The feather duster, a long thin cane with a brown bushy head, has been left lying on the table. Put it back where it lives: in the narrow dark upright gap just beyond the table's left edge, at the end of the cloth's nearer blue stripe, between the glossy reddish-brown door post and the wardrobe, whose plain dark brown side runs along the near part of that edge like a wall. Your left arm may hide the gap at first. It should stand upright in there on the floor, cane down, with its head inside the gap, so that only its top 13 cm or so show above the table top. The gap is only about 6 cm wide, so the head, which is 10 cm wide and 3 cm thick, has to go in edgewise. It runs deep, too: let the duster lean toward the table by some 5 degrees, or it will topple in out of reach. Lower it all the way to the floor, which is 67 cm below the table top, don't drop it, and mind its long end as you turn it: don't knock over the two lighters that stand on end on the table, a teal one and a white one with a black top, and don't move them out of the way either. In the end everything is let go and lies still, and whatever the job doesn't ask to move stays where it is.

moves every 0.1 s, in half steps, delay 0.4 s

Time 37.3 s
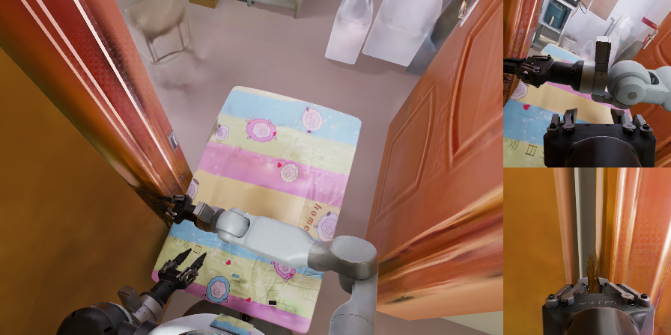C570 R423802332416539538541500591016e562735269 L463776290551543574582451472055e394699159

R498518492e493522483
R495516491e494524481
R496516495
R498520492
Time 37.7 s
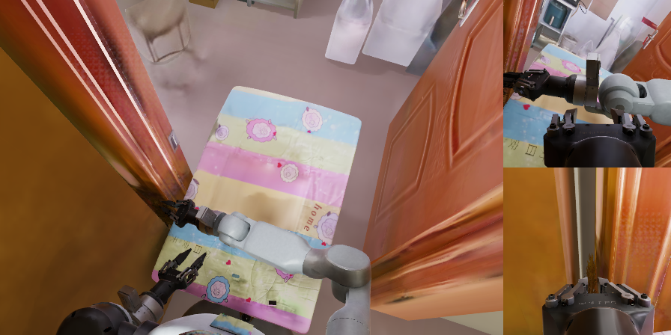C570 R424809332416539538542501591016e560741265 L463776290551543574582451472055e394699159

R500524492
R502528491
R503530491e492522481
R505530488e496520480
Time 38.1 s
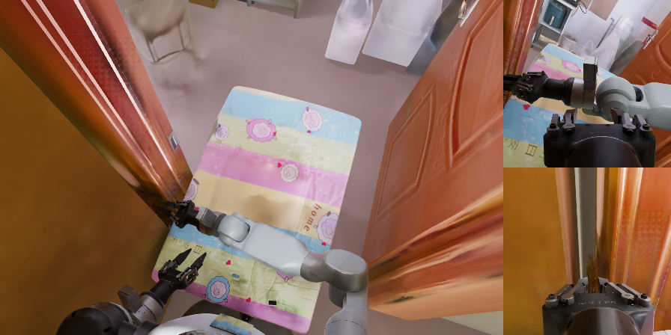C570 R423810332416538538542501591016e558744263 L463776290551543574582451472055e394699159

R507528489
R509526489
R509526489
R509526489
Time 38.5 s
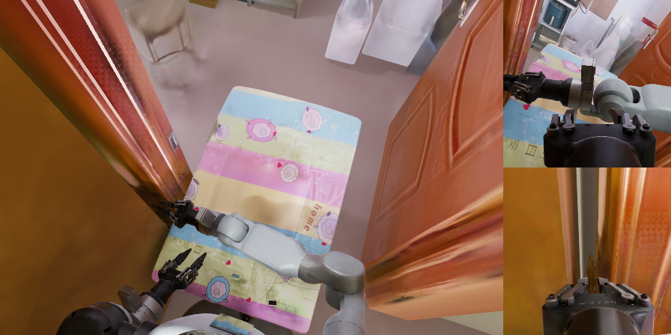C570 R422811332415537538541501591015e557745262 L463776290551543574582451472055e394699159

R509526489
R509526489
R509526489
R509526489
R509526489
R509526489
R509526489
R509526489
R505510490497502497490
R502494491497504497490
R492496494497506497490
R480496496498506499490
R482498495e487518485
R486504490e490520482
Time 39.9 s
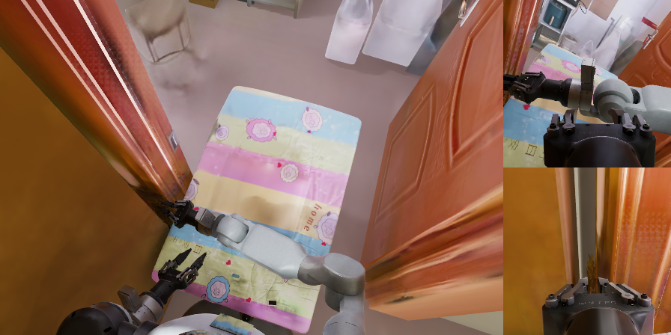C570 R423811333417538540544501590015e557746261 L463776290551543574582451472055e394699159

R491508492
R492510494
R492506494
R492506494
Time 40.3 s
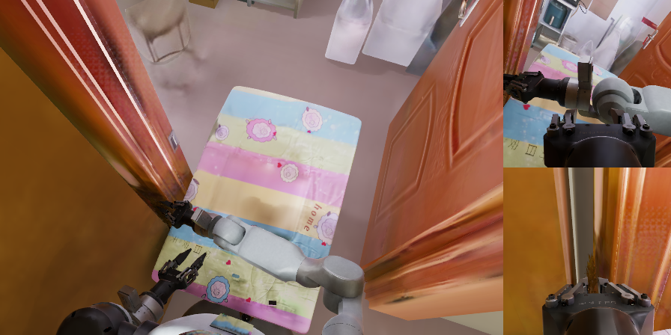C570 R422812333418540542546502589015e556748259 L463776290551543574582451472055e394699159

R491510492
R492512494
R494508494
R494506494
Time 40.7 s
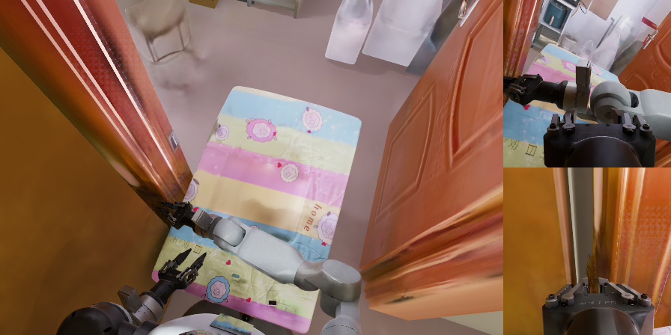C570 R422813333418540542546501589015e555751256 L463776289551543574582451472055e394699159

R493506492
R493506492
R493506492
R494506494
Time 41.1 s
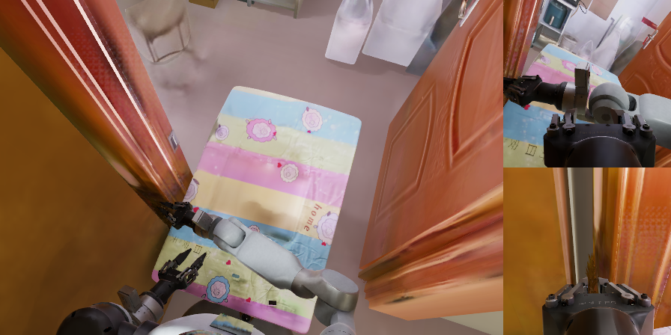C570 R422814333418539543547502588015e553755252 L463776289551543574582451472055e394699159

R496506495
R496504495
R499504496
R499504498
hold
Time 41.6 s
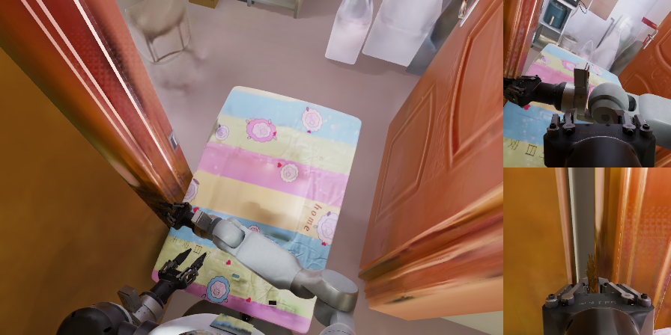C570 R421814333418539542546502589015e553755252 L463776289551543574582451472055e394699159

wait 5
R502502499500500500518
R502502499500500500518
R502502499500500500514
R500492506
R498488507
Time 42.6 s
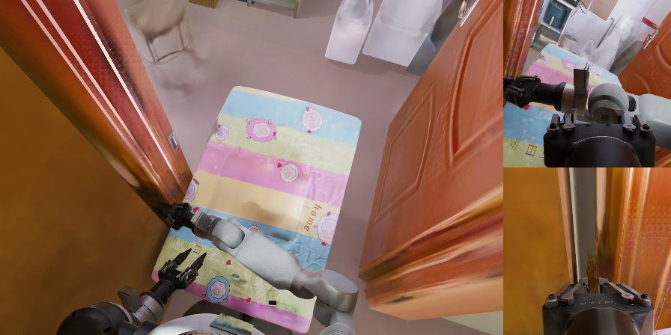C570 R420814332418539542546502589017e553755252 L463776289551543574582451472055e394699159

R497490505
R497492505
R522482491
R547472477
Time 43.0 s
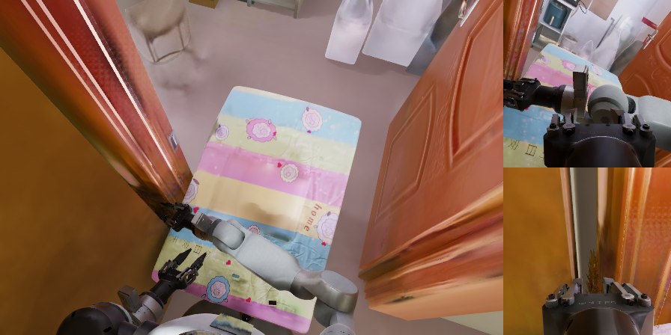C570 R421816331418540541546502589031e553755251 L463776289551543574582451472055e394699159

R550476479
R549464475
R555450469
R558436470
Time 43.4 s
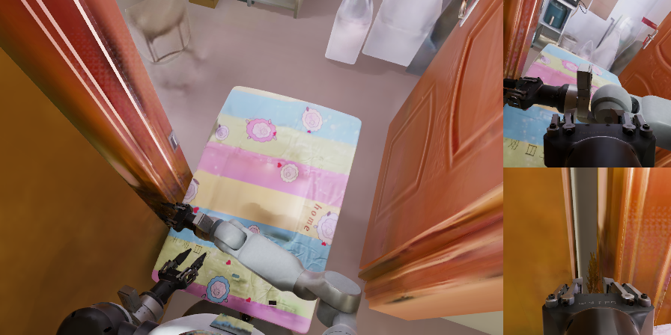C570 R426813329418539542546502589031e558755250 L463776289551543574582451472055e394699159

R550426472
R537414478
R530410482e546486478
R514442490e522496483
